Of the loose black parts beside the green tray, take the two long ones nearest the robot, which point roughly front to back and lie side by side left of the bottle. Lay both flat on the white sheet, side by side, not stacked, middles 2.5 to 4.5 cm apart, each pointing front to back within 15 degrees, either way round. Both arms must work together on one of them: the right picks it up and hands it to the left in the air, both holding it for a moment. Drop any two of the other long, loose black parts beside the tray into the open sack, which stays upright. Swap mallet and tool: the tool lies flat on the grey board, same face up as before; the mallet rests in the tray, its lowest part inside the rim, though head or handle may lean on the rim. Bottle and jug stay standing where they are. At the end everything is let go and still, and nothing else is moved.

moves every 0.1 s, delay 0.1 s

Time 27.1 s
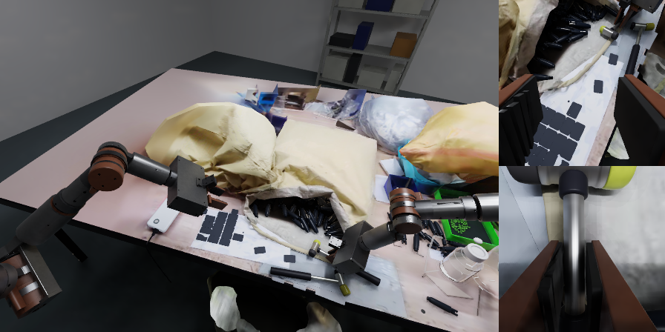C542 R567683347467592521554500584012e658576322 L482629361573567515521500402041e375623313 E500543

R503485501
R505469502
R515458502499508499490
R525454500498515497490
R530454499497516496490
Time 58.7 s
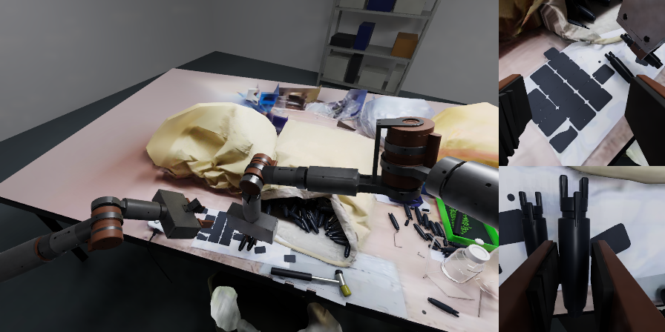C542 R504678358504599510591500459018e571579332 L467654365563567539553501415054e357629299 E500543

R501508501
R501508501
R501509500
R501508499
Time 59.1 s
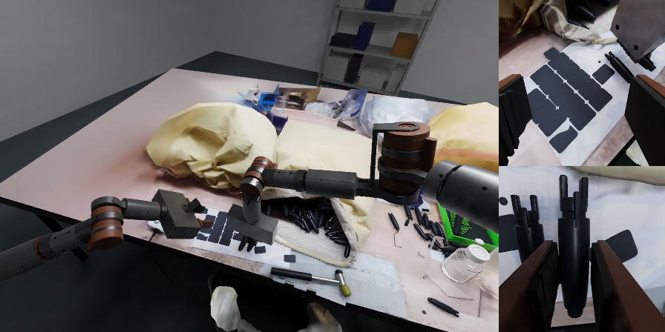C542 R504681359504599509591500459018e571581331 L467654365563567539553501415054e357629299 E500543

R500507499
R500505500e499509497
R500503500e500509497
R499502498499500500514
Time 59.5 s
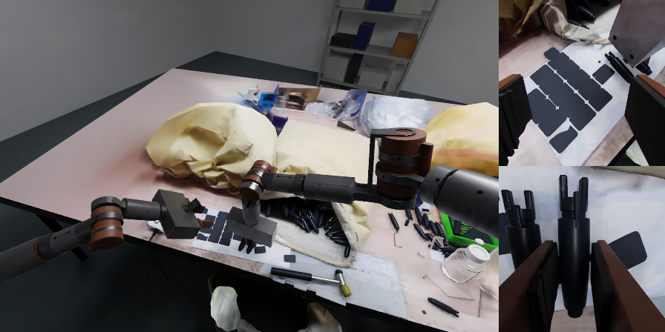C542 R504683359504599510592501460021e570584331 L467654365563567539553501415054e357629299 E500543

R500501500500500500506
hold
hold
hold
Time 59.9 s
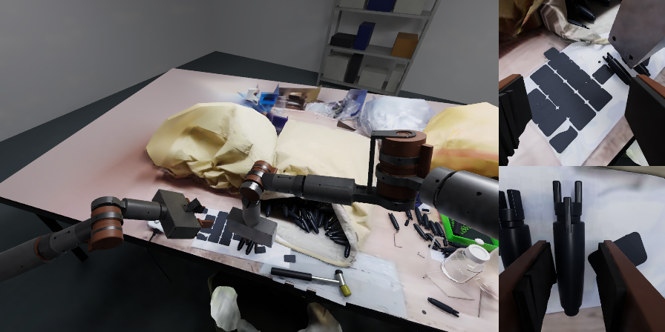C542 R504683359504599510591500460025e570584330 L467654365563567539553501415054e357629299 E500543

hold
hold
R503487501
R506474502
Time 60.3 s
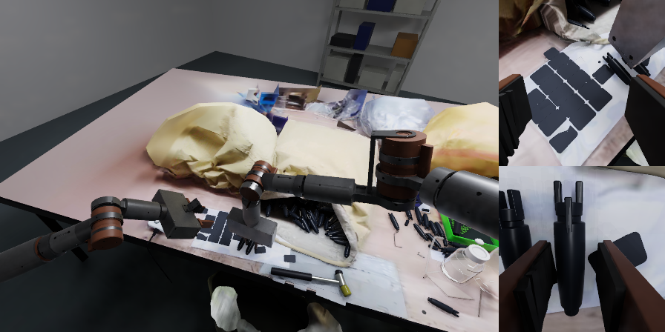C542 R504683358504600509592500460025e573583332 L467654365563567539553501415054e357629299 E500543

R520470504499496500500
R533471503499491501500
R539471504499491502500
R540472503499491502500
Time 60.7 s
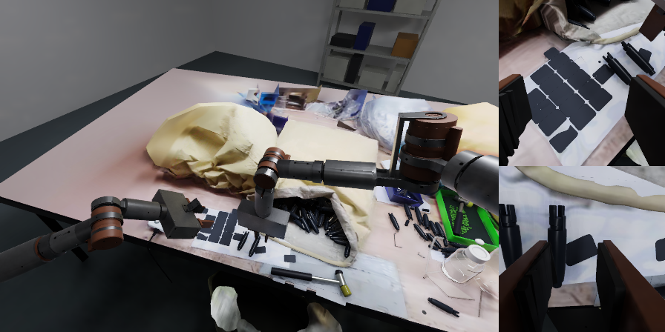C542 R515670358501600507595501469025e587576337 L468654365563567539553501415054e357629299 E500543

R539472503499491501500
R539472503499491501500
R538471503499491502500
R537471503499491502500
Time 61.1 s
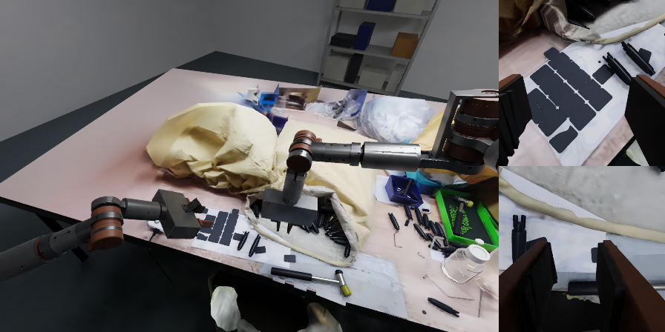C542 R532658359498600505599503483025e606567340 L468654365563567539553501415054e357629299 E500543

R535472502500491502500
R534473502500492501500
R521485502500496501500
R506496502
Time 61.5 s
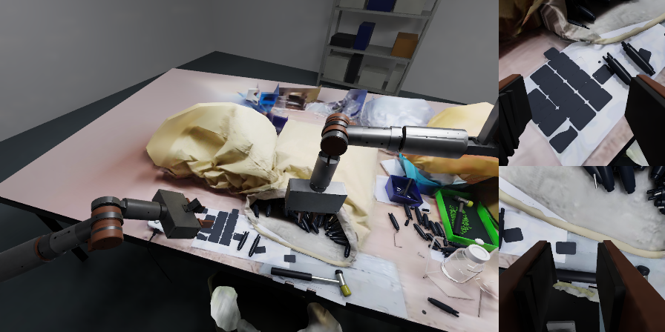C542 R545648361496600505600504494025e620561340 L468654365563567539553501415054e357629299 E500543

hold
hold
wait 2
R494503503500501499500e492504501
R479513510503505498500e474515503
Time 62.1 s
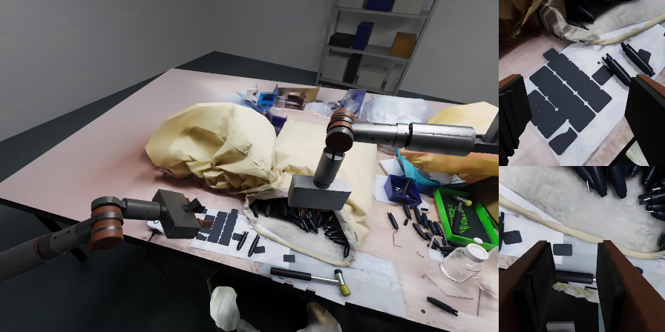C542 R543648361496600505600504494025e617563340 L468654365563567539553501415054e357629299 E500543

R460525515506509497500e453528503
R445535511506512497500e437539499
R437541501506514498500e428545491
R438543490505515498500e427545483
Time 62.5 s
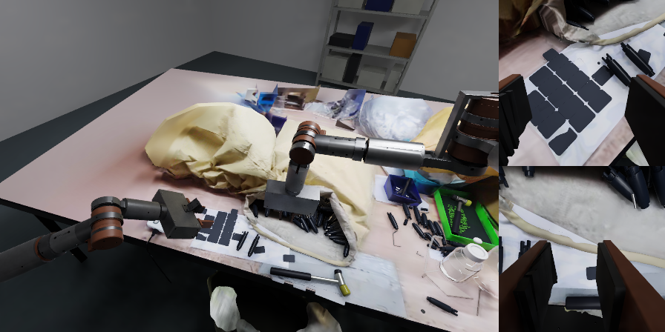C542 R520664366503599517596502472025e593577337 L467654365563567540553501415054e357629299 E500543

R445539481504514497500e433540477
R457531477502511498500e446531476
R473519481500507499500e468518483
R489507491e487507493
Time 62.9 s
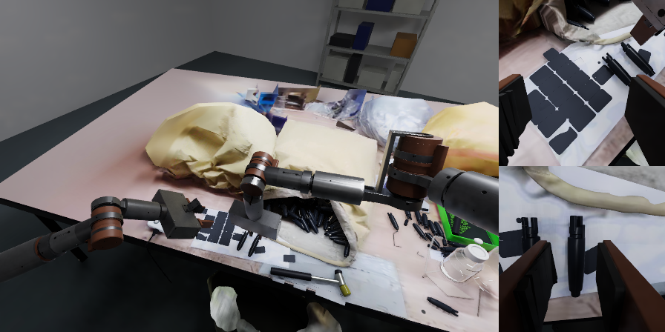C542 R505674359508598518591500460025e575587331 L467654365563567540553501415054e357629299 E500543

R497501498
hold
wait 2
R502506499500500500504
R504512499
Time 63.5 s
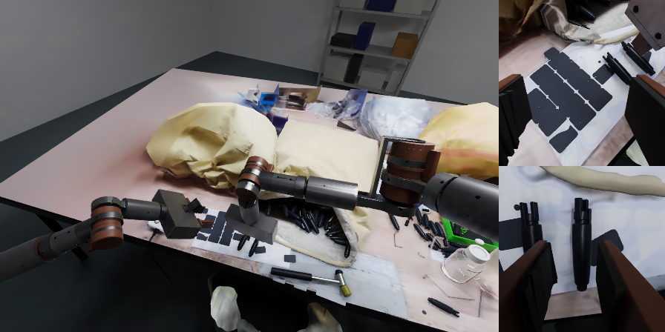C542 R505676358508598518591500459027e573589330 L467654365563567539553501415054e357629299 E500543

R502509499
R501507498
R500508498
R500509498
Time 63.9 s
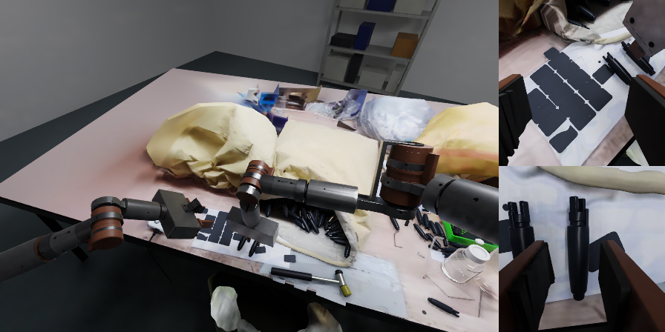C542 R506679358508598518591500459028e574591329 L467654365563567539553501415054e357629299 E500543

R500509498500499500500
R500510499
R500510499
R500506499
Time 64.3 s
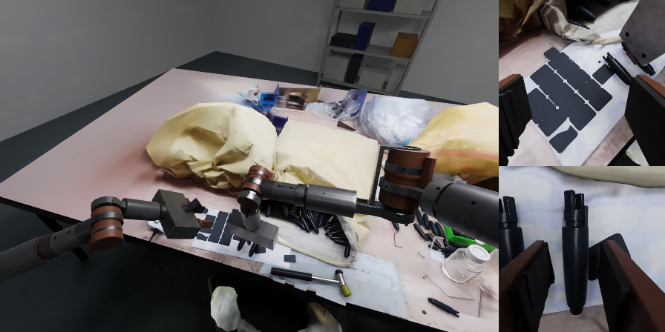C542 R506683358508598518591500459028e573593328 L468654365563567539553501415054e357629299 E500543

R500504500
R500506500
R500505499
R500504499
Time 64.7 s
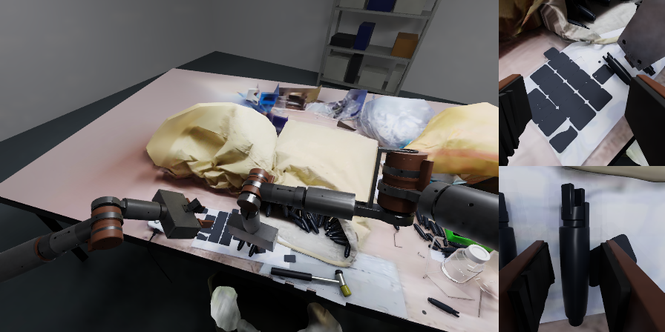C542 R506685358508598518591500459028e573594328 L468654365563567539553501415054e357629299 E500543

R500502500500500500472
R500501500500500500472
R500500500500499500484
R500500500500499500484
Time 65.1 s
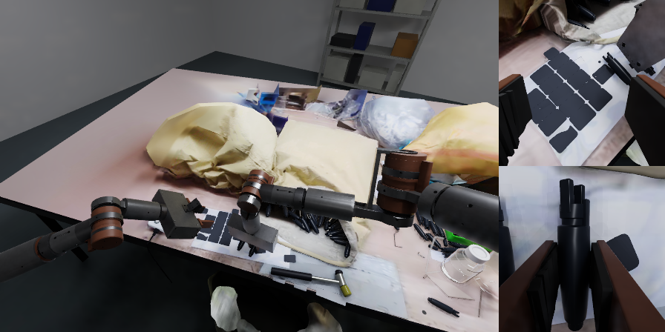C542 R506685358508598518591500459017e573594328 L468654365563567539553501415054e357629299 E500543

R500500500500500500484
R499497501
R498493501
R497494502
R496498502
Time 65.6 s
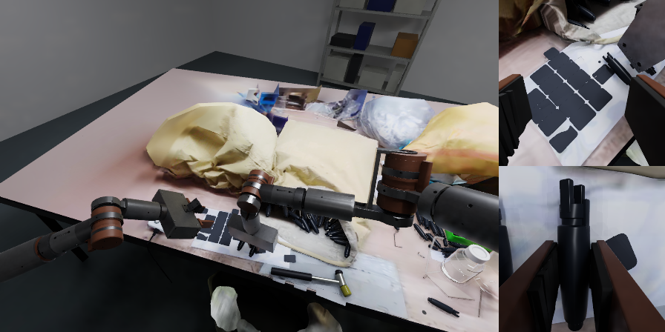C542 R505685358509598518591500459017e572594327 L468654365563567539553501415054e357629299 E500543

R496499502e496504497
R497499502e497505497
hold
R498501500
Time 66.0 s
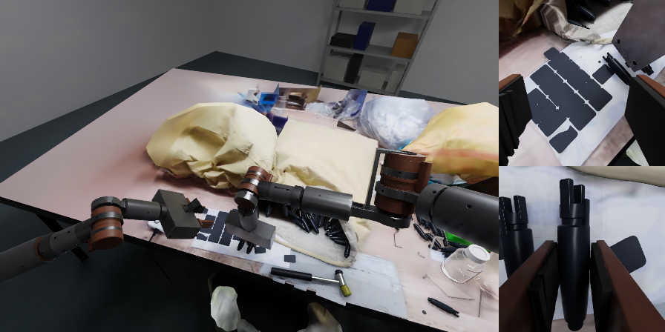C542 R504683359508598519591500459017e571594327 L468654365563567539553501415054e357629299 E500543

R498501501
R498500501
R498500501
R498500501
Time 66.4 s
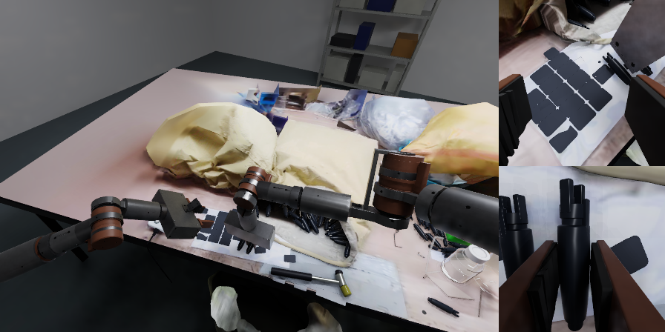C542 R504684359509598518591500459017e570594326 L468654365563567539553501415054e357629299 E500543

R499501500
R500502499
R500502499
R500503499
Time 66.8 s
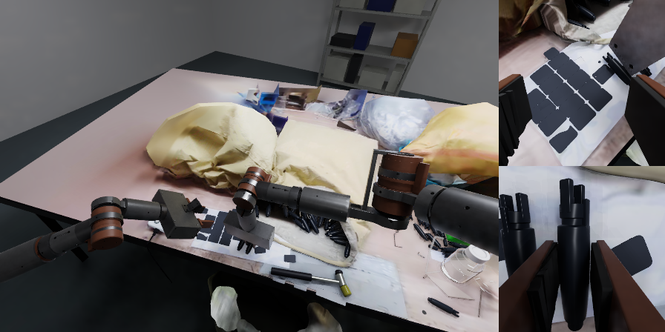C542 R503684359508598518591500459017e570594326 L468654365563567539553501415054e357629299 E500543

R501503500
R501502499
R500501499
hold
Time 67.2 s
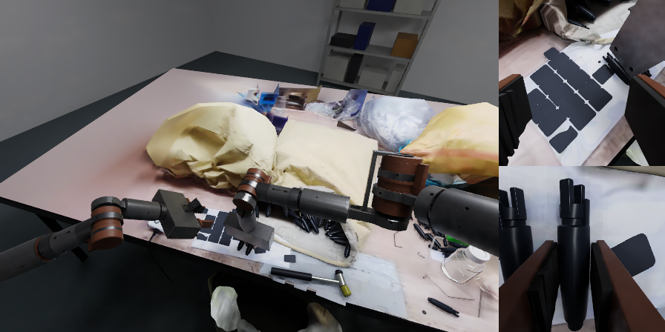C542 R503685359508598518591500459017e570595326 L468654365563567539553501415054e357629299 E500543

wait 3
R501500500500500500514
R501499501500500500506
R501495501
R501492501
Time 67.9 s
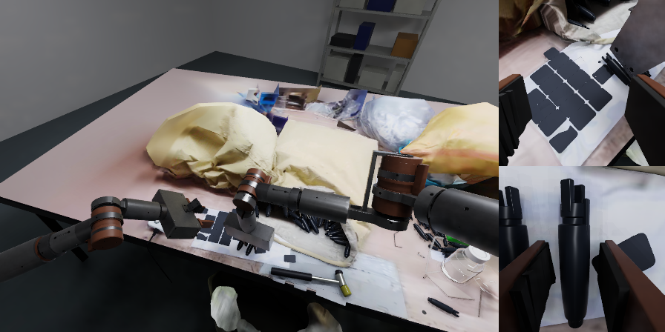C542 R503685359508598518592500460025e570594326 L468654365563567539553501415054e357629299 E500543

R501482501
R501474501
R513468496499496501500
R526466490498493501500
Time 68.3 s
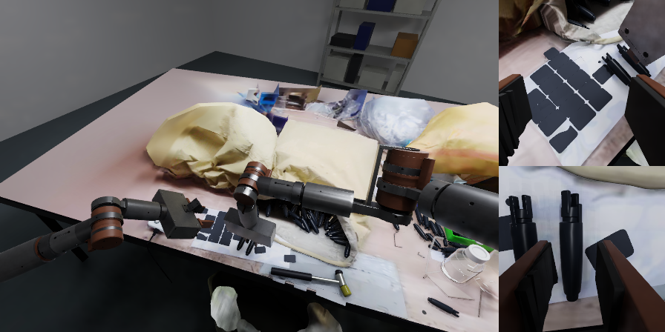C542 R505675357507598517593500462024e576591330 L467654365563567540553501415054e357629299 E500543

R536469489498492501500
R537471486498490502500
R537471486498490502500
R536469487498490501500
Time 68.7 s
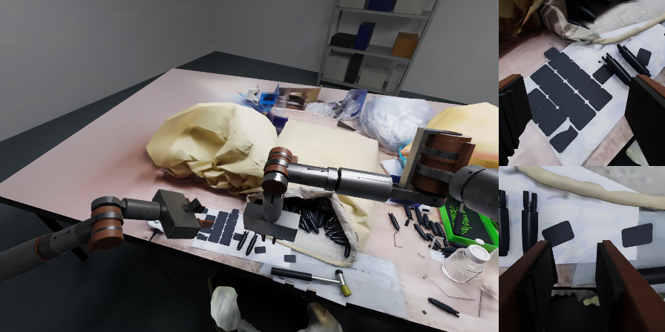C542 R520662351503599514597501475024e595586336 L468654365563567539553501415054e357629299 E500543

R537469487498490501500
R537471486498490502500
R536472486498491502500
R535473487498491502500
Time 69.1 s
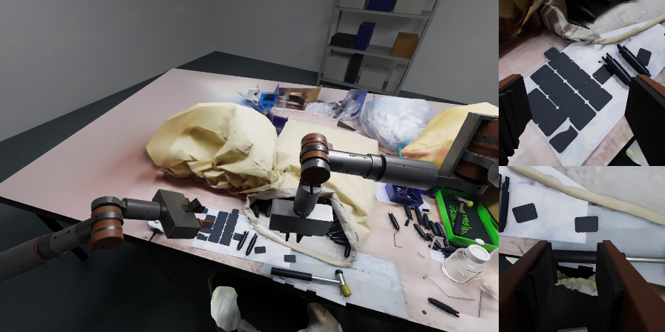C542 R535650344499599511599502490024e612580338 L468654365563567539553501415054e357629299 E500543

R520485494499495501500
R506496500
hold
hold
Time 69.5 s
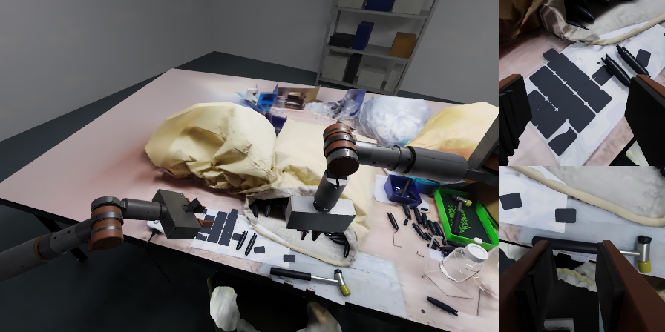C542 R541646343497599510600503495024e620576338 L468654365563567539553501415054e357629299 E500543

hold
R502501500e501500500
R505503502499499499500e504500499
R510505504498498499500e508499499
R516507507497497498500e513499498
R522509509497497498500e516498497
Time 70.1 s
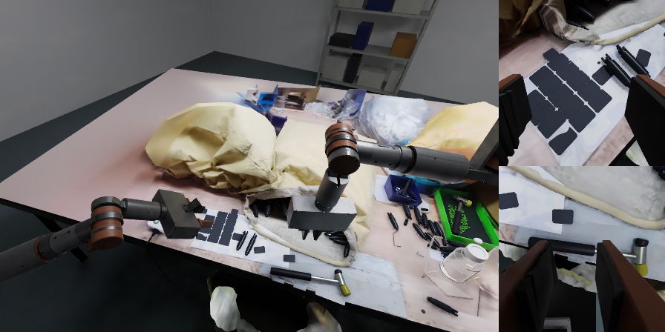C542 R544647345499600508600502498024e623576338 L468654365563567539553501415054e357629299 E500543

R526510510496496498500e521497495
R532511511495495498500e523497494
R535513512495495499500e526497493
R539514513494495499500e528496491
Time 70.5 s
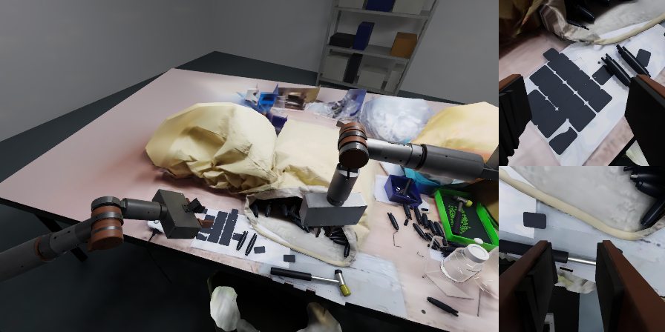C542 R556652350500600501600500507024e632575335 L468654365563567539553501415054e357629299 E500543

R543514513494495499500e529495490
R546513513494495500500e531494488
R549513513495495501500e532494486
R552512513495496502500e533493484
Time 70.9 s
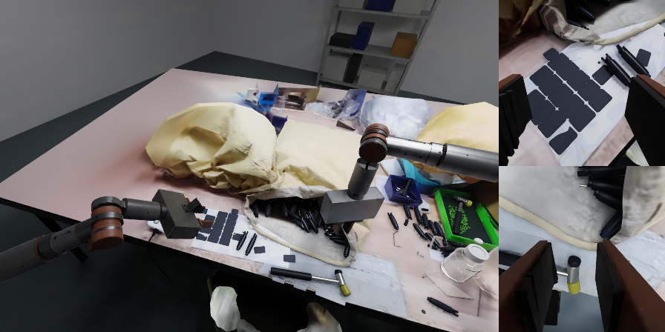C542 R575657356500600493599501516024e645572331 L468654365563567539553501415054e357629299 E500543

R555512511496496502500e533493482
R557511511497496503500e532492481
R558510509497496503500e531492479
R560508508498496503500e530492478
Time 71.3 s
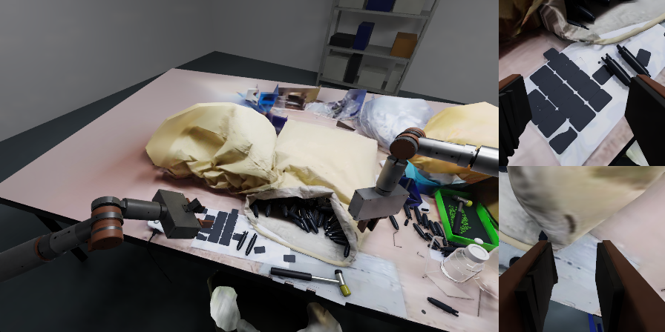C542 R601662361496599487597507525024e660569322 L468654365563567539553501415054e357629299 E500543

R560507507499497504500e529491477
R561506506500498504500e528490476
R560505504502497503500e526491476
R559503502502497502500e524491476
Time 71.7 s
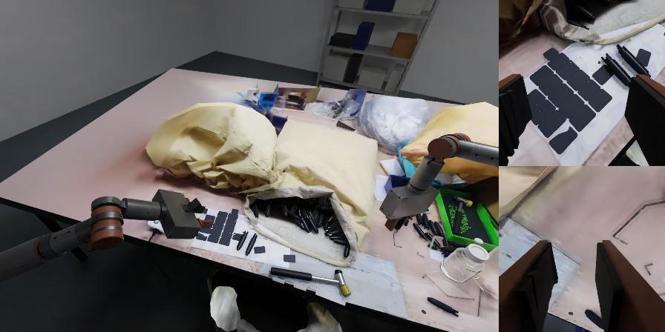C542 R623665364491599487595512530024e669566314 L468654365563567539553501415054e357629299 E500543

R557502500502498502500e521491477
R555501499503499502500e520491477
R552500497503499501500e517492478
R547500496503498501500e515493480
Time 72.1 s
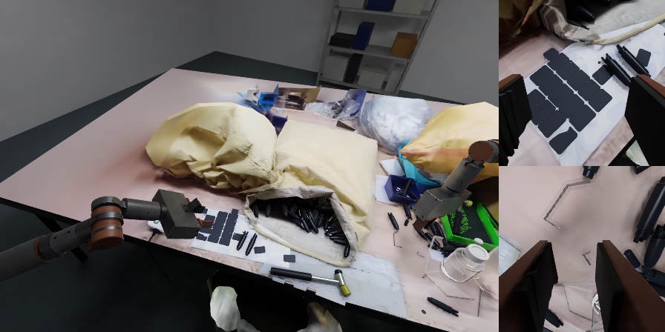C542 R645665364489599491593514534024e678562305 L468654365563567539553501415054e357629299 E500543

R541499496503498501500e512494482
R535499496503499500500e510494485
R528499496e508495488
R521499497501500500500e505497491
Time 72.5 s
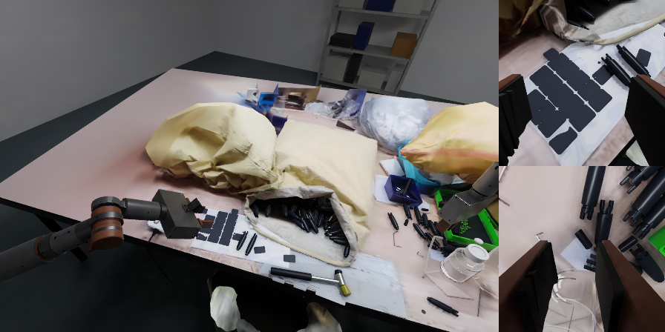C542 R661665362488599494592513537024e682560299 L468654365563567539553501415054e357629299 E500543

R512499499e503498494
R504499499e502499497
hold
hold
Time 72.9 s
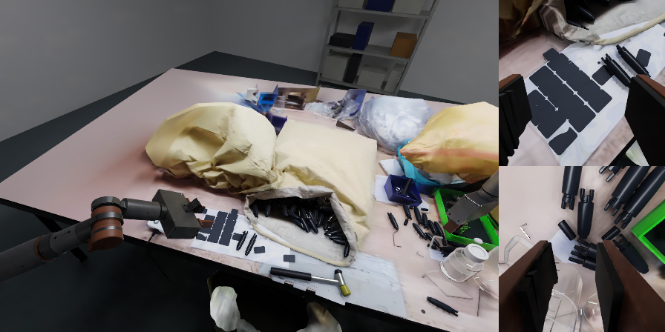C542 R664665362488599495592513537024e683560297 L468654365563567539553501415054e357629299 E500543

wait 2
R500511499501502500500e499504501
R502532498501505500500e497511504
R502536495499506500500e496513506
R501519494499503500500e497508504
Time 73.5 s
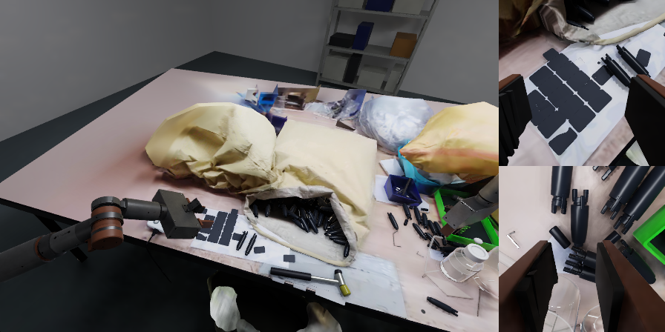C542 R664674361488599496594513531024e683562298 L468654365563567539553501415054e357629299 E500543

R500505497
hold
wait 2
R500501500500500500495
R500502501500500500495
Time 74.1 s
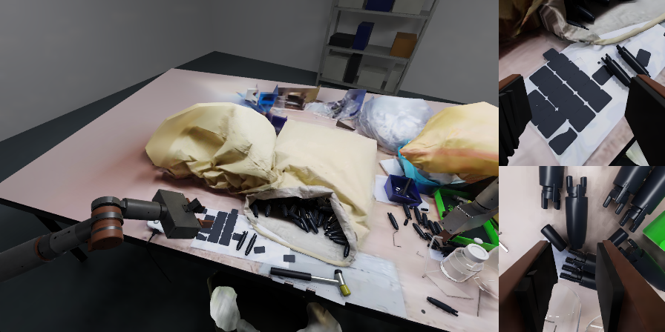C542 R664676361488599496594513531021e682563298 L468654365563567539553501415054e357629299 E500543

R500503501
R499503500
R499503500
R499502500
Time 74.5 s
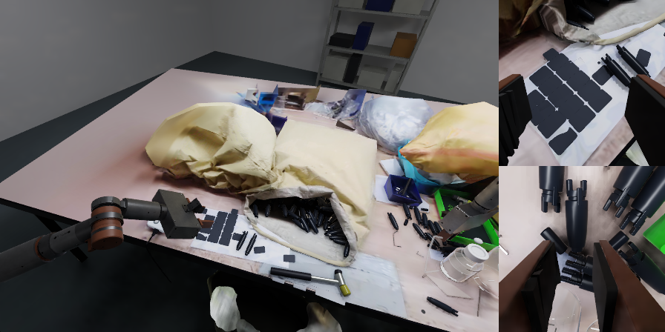C542 R664677361488599497594513531020e682564299 L468654365563567539553501415054e357629299 E500543

R499502500
R499503500
R499503500
hold
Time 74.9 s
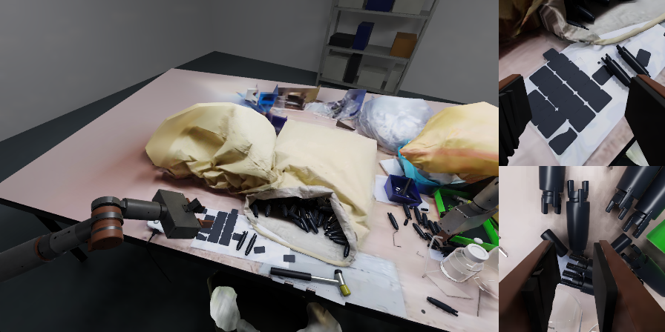C542 R664677362488599497594513531020e682564299 L468654365563567539553501415054e357629299 E500543

hold
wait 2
R500503500
R500506499
R499507499
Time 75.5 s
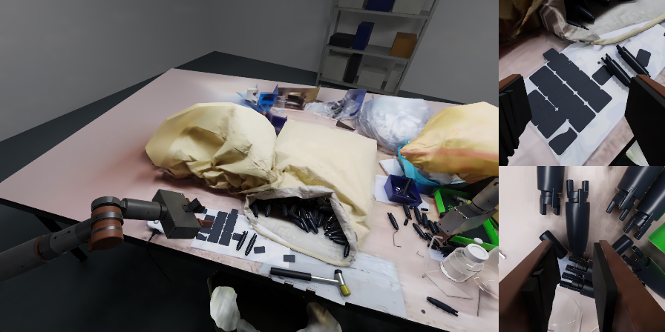C542 R664679361488599497594513531020e681565299 L468654365563567539553501415054e357629299 E500543

R499507500
R499507500
R499507500500501500500
R499507499
